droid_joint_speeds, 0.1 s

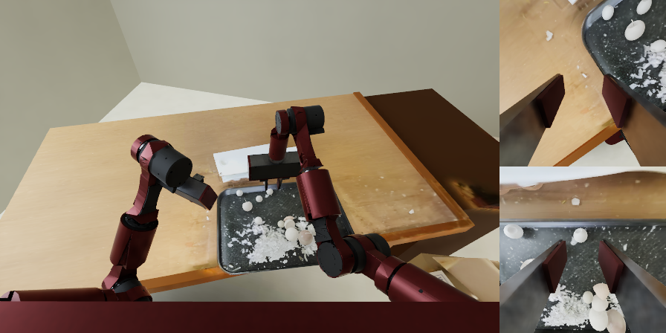R joints 146 -118 -81 -54 -24 104 4, 562 -72 73, 9 1 -100, 11 -99 0, 36. L joints -106 -113 131 -115 10 126 -9, 474 152 118, 21 -15 -97, -48 -87 3, 43. Torso joints 561. Base. Head 0 50. Camera 96 -1 718, 65 0 -76, 0 -100 0

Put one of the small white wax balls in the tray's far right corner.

[-0.04, 0.02, 0.00, 0.08, 0.01, -0.06, 0.00, 0.64, -0.02, -0.06, -0.01, 0.06, -0.01, 0.02, -0.01, 0.55, 0.000, 0.000, 0.000, 0.00, 0.00, 0.00]
